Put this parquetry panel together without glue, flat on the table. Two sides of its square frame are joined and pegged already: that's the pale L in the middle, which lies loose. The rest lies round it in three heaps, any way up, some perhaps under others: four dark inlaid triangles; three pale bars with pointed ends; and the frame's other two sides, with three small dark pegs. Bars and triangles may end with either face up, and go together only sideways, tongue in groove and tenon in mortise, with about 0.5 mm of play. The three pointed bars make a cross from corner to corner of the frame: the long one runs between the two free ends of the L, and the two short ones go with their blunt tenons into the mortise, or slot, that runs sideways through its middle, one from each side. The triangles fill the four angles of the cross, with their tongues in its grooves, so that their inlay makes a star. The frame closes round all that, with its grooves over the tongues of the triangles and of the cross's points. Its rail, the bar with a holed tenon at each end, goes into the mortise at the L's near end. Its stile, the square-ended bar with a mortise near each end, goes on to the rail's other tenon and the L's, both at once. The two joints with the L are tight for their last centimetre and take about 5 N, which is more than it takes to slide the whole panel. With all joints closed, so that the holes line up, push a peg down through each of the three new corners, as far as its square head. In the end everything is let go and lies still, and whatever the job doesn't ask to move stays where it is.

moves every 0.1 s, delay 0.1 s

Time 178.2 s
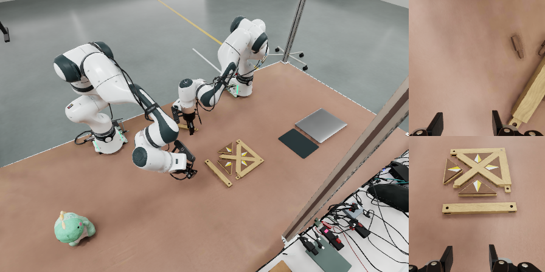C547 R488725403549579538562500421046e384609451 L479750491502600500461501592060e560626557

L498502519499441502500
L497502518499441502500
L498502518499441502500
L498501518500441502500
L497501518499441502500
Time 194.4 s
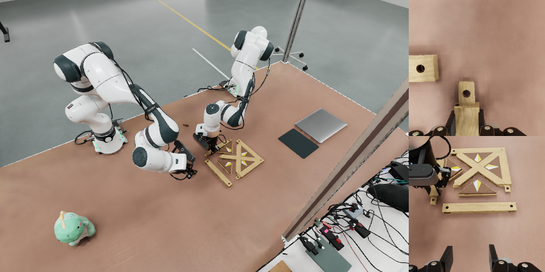C547 R488725403548579538562500421046e385609451 L511769463500600500439500579028e568638545

L501497501500501500518
L501496501500501500513
L500485500
L500475500
L502460504499493500500
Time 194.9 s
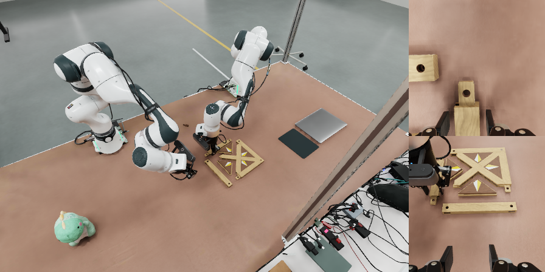C547 R488725403548579538562500421046e385609451 L511768462500600500439500579046e568636546

L504449508500484500500
L508458517500468501500
L511471526501456502500
L513486533501449502500
L515494535501446501500
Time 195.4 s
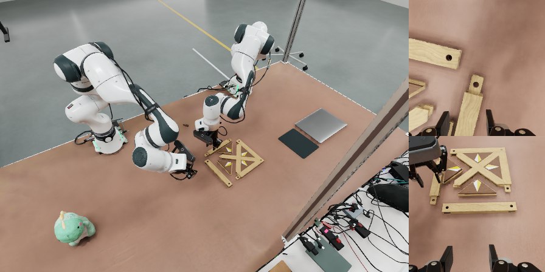C547 R488725403548579538562500421046e385609451 L512756464501600499413501549046e567630551

L514497533500444502500
L513495532499443502500
L513493531499443502500
L514492530499443502500
L514493528498448502500
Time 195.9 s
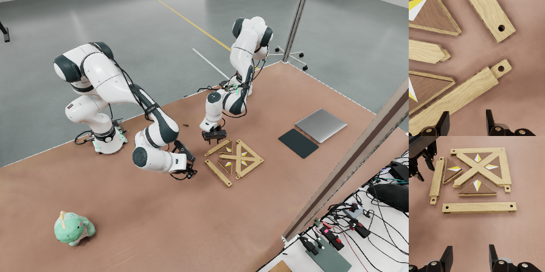C547 R488725403548579538562500421046e385609451 L516757473502600501403503478046e565624557

L513495526498452502500
L510503521498467503500
L507511515499480503500
L504509510499490503500
L503505507500494503500
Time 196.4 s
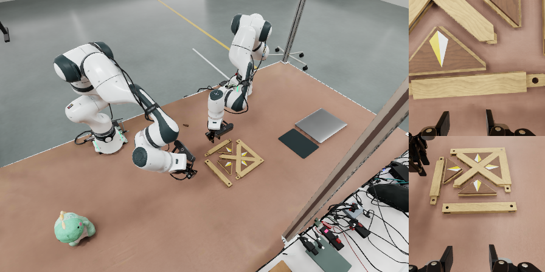C547 R488725403548579538562500421046e385609451 L519760479503600500419503441046e563621561

L501501504499496503500
L499500503499497503500
L499499503499498503500
L499500503500498503500
L501499503
